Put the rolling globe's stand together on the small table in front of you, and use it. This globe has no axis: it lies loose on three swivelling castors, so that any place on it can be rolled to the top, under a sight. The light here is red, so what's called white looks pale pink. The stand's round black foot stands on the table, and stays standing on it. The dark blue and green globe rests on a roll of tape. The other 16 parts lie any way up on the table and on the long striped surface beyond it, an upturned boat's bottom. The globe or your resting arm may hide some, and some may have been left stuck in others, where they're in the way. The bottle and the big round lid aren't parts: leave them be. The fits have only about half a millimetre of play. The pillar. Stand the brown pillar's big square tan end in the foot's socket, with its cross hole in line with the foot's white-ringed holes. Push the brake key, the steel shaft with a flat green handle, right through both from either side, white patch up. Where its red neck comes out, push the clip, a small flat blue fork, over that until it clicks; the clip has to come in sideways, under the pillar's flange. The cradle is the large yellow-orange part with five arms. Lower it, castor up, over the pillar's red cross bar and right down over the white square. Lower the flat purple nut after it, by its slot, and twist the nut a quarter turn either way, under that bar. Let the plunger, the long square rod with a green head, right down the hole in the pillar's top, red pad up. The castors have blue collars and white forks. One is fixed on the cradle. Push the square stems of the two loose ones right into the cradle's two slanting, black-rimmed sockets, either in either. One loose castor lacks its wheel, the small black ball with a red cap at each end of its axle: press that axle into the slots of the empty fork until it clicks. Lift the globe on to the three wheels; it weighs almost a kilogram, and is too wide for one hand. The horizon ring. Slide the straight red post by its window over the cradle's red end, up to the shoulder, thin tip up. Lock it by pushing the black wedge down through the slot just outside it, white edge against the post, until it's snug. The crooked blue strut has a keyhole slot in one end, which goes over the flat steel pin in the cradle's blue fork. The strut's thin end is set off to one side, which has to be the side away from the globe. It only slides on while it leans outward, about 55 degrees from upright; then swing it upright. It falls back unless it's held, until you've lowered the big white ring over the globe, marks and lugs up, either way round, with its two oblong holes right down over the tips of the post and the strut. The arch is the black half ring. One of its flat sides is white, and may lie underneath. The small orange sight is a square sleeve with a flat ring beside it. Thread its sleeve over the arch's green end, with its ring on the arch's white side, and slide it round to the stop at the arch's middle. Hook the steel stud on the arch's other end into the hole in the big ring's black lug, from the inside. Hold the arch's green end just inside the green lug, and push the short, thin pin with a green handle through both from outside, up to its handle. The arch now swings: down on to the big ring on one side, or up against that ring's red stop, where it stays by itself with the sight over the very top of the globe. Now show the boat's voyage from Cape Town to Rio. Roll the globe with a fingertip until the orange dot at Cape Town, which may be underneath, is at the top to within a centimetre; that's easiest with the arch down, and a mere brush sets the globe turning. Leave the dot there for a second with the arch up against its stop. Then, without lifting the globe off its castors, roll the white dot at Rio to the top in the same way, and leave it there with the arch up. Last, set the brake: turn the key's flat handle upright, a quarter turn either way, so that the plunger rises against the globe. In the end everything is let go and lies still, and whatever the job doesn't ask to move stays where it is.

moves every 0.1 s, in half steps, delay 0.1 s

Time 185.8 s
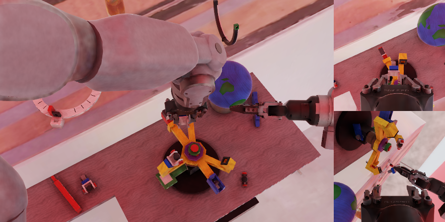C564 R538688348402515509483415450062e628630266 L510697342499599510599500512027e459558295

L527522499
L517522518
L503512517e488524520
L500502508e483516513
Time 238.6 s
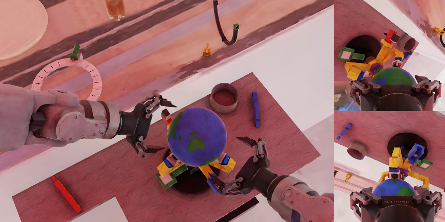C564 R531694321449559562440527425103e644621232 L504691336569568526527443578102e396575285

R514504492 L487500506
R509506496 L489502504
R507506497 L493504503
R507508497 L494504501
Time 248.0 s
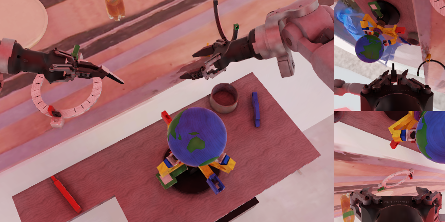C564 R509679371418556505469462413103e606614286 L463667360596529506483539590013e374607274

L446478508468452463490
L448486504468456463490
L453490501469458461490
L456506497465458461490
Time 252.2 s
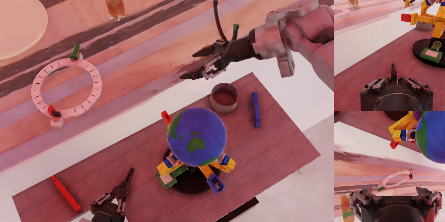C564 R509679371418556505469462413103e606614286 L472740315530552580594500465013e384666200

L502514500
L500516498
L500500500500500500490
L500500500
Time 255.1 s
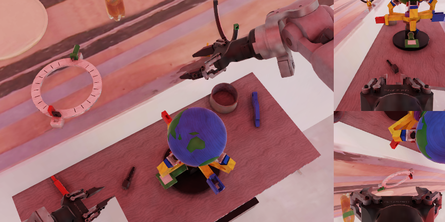C564 R509679371418556505469462413103e606614286 L461731306560560553561509421033e364625221

L445492512498558522500
L444494514498558522500
L446494514498558520500e496504552
L446500514496558520500e499502569
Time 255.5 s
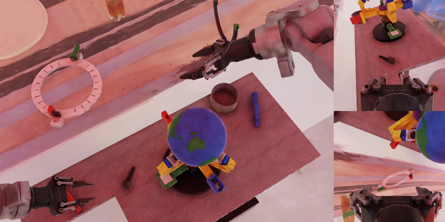C564 R509679371418556505469462413103e606614286 L452729306568570523520513403033e363621227

L446500516498558520500
L446504516498558520500
L449506512496558520500
L449508512497558518500
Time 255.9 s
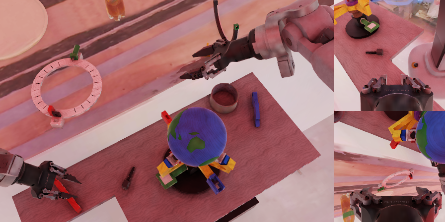C564 R509679371418556505469462413103e606614286 L442729306561579492475509404033e364620244

L449510512499558518500
L453510511499552518500
L463506511497544516500
L472504509498534512500
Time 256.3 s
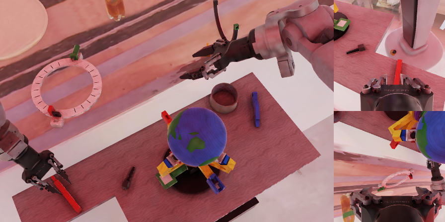C564 R509679371418556505469462413103e606614286 L434731307545584471441503419033e368617261

L476506506498526508500
L486504499499512504500
L494502499
hold
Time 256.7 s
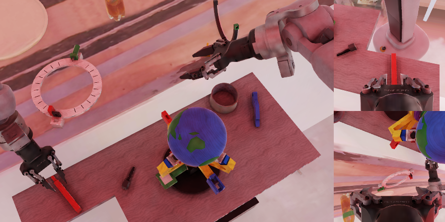C564 R509679371418556505469462413103e606614286 L430731309534586462427499431033e371615270

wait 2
L504518491
L509530485498500502500
L509526483
L510520490
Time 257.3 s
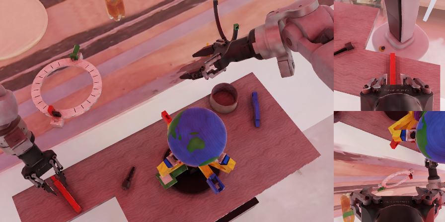C564 R509679371418556505469462413103e606614286 L430735307534586462428498431033e372615271

L508520491
L510520490
L510516492498502502500
L507510493
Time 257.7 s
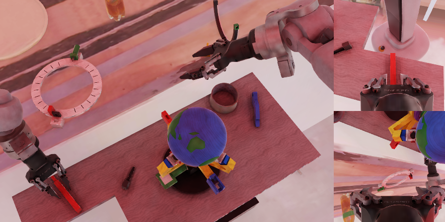C564 R509679371418556505469462413103e606614286 L432739305533586461428497431033e373616273

L505510495
L505512495
L505514493
L505510497
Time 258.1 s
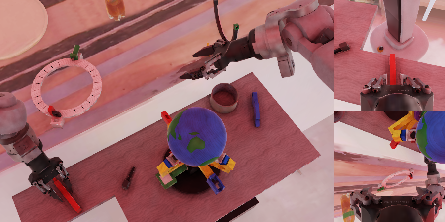C564 R509679371418556505469462413102e606614286 L433741304532586461427496431033e374616274

L503506496500500500467e506492509
L502502500500500500467e505490507
L504498501500500498478
L504498501500500498487
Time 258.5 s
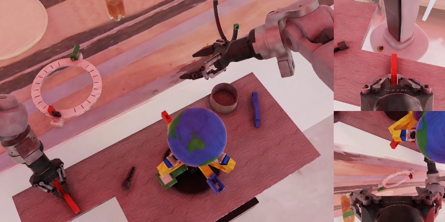C564 R509679371418556505469462413102e606614286 L433742304532586461427496431014e374615275

L502500500500500498487
L502500500500500500487
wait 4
L502470502
L499442504
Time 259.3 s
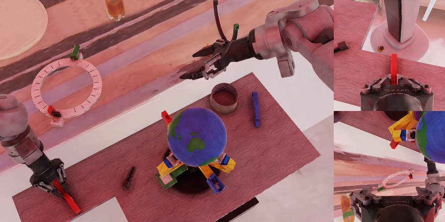C564 R509679371418556505469462413102e606614286 L433742304533586461428496431014e374615275

L502408511
L504392509503502496490
L515380517511506496490
L520378520515510497490
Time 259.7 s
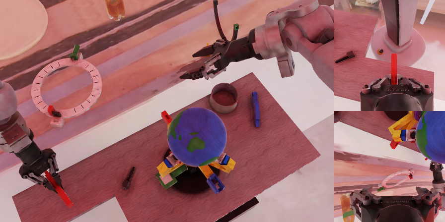C564 R509679371418556505469462413102e606614286 L432723305532586461427496432014e370614266

L532378525519514496490
L533382529521516496490
L542400537530522494490
L550418546538528493490
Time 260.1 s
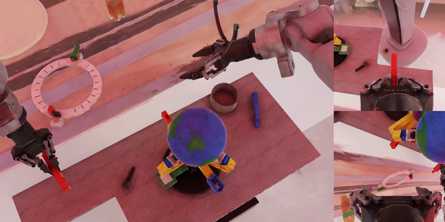C564 R509679371418556505469462413102e606614286 L437699310530590470420506440014e367614259

L561444555546536493490
L569460562553540492490
L574478559553542492490
L574488559553542492490
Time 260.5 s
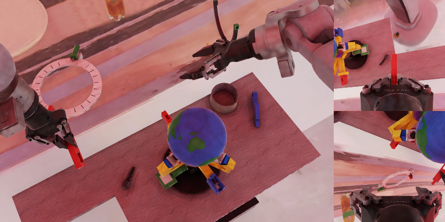C564 R509679371418556505469462413102e606614286 L447690321530595491411524462014e367614258

L574496557553544492490
L575500555550544493490e503490507
L575500553550542493490e504490509
L573500553550542493490
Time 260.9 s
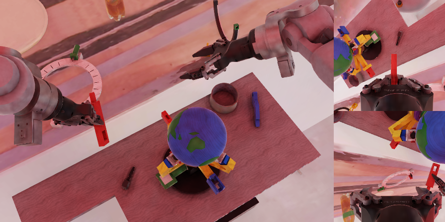C564 R509679371418556505469462413102e606614286 L463688338537590522407536508014e368613260

L572504551549542491490
L571506553549542491490
L569516554548540493490
L568522560550538493490
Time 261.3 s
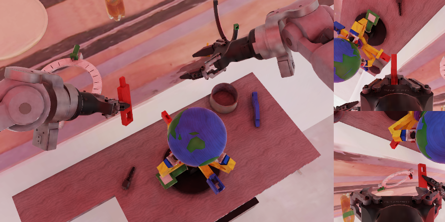C564 R509679371418556505469462413102e606614286 L478688350552575541418530549014e369612264

L559542554544534494490
L550556548540532495490
L535578541531524498490
L522592535523518498490
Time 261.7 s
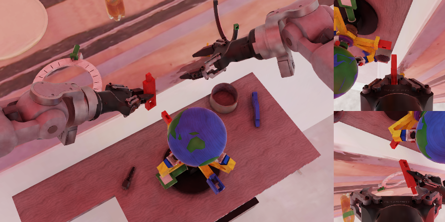C564 R509679371418556505469462413102e606614286 L491693360565559548433514573014e374611274

L514590521516512499490
L511580516512508500490
L512552500506506499490e533506541
L512530490504504501490e523496527
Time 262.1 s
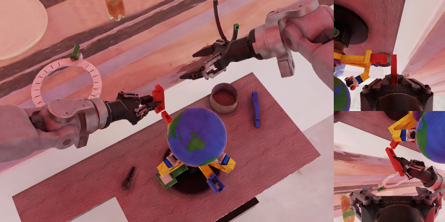C564 R509679371418556505469462413102e606614286 L496710364572551548442505581014e382615287

L505510493
L505502497
hold
hold
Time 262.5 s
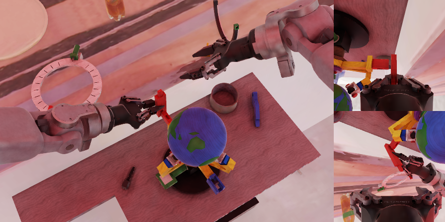C564 R509679371418556505469462413102e606614286 L497713363572550548443504582014e385614290

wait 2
L501498496500498502490
L499498494501498504490
L502500490
L499502494
L499502496
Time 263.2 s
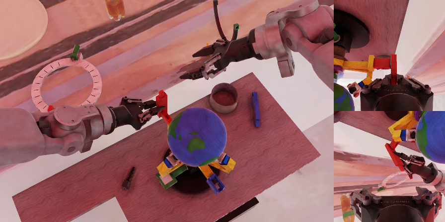C564 R509679371418556505469462413102e606614286 L498712362571551549442502582014e385614290

L499502496
L499502496e505490505
L501502494e507490505
L503500494
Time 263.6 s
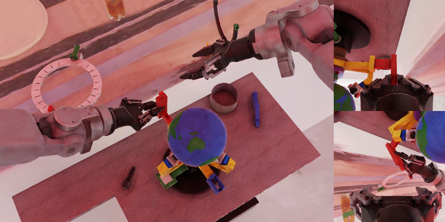C564 R509679371418556505469462413102e606614286 L498712362570551549442502581014e385613290

L503500493
L506502491
L509502485
L507502487
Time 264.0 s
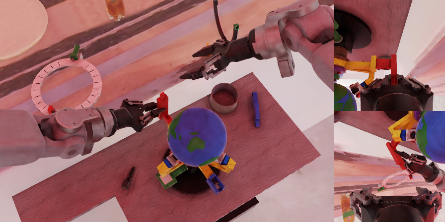C564 R509679371418556505469462413102e606614286 L499712361570551549442502581014e386612291

L507502487
L507502487
L506502489
L509502487
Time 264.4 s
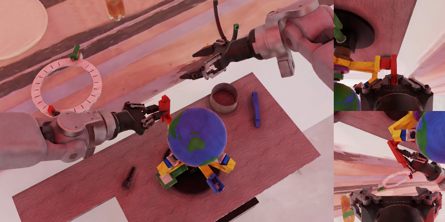C564 R509679371418556505469462413102e606614286 L500712359570551549442502581014e386612291

L509502487
L507502487e507492507
L507502487e507492507
L507502487
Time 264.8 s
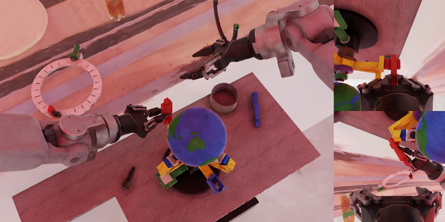C564 R509679371418556505469462413102e606614286 L501712357571551549442502581014e387612292

L507502487
L507502487
L507502487
L507502487
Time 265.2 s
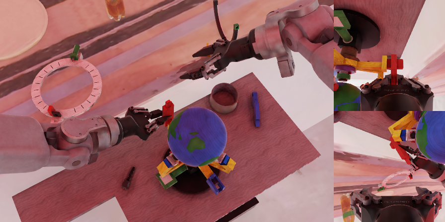C564 R509679371418556505469462413102e606614286 L503712355570551549442502581014e387612292

L509502487
L509502487
L506502489
L503502493
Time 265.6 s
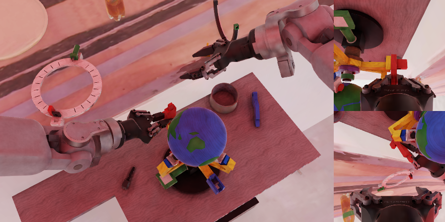C564 R509679371418556505469462413102e606614286 L504712353570551549442502581014e387612293

L503502494
L503502494
L503502494
L503502494
L503502494
L503500494
L501500494
L501500496498500500515
L503500496498500500515
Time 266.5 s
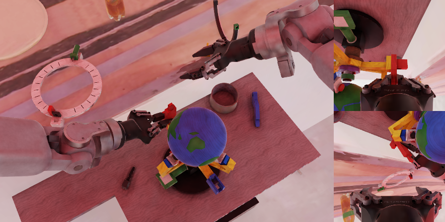C564 R509679371418556505469462413102e606614286 L504712353570551550442502581014e388612293

L501500496498500500513
L497500504
L495500505
L495500505
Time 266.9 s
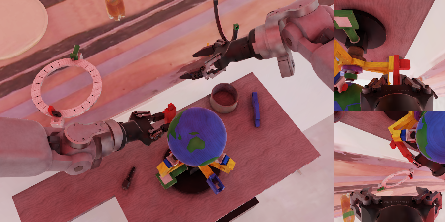C564 R509679371418556505469462413102e606614286 L505712352571552549442503581027e387612292

L495500505
L495500505
L495500505
L495500505
L497500506
L499500504
L499500504
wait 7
R511484484 L478484486
R523470468 L459470472
R527464465 L447464459
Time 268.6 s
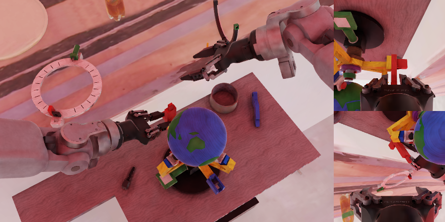C564 R510678370418557505469462413102e607613286 L503711352570552549441502581027e386611291

R523468468 L446462453496498497500
R510482482 L443482458487488491500
R503492494 L446502463480480486500
L439528468473470482506
